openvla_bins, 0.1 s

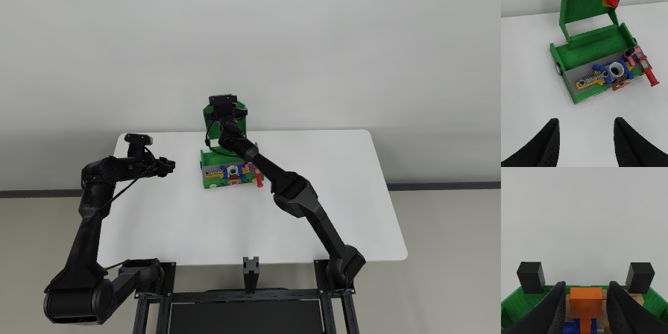R -95 -230 956, -15 -63 76, 99 -14 9, 29. L -255 -10 782, 33 -9 94, 94 12 -32, 37. Camera 991, 1 -50 -87

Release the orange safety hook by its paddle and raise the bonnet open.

128 128 128 128 128 128 77 128 128 128 128 128 128 95
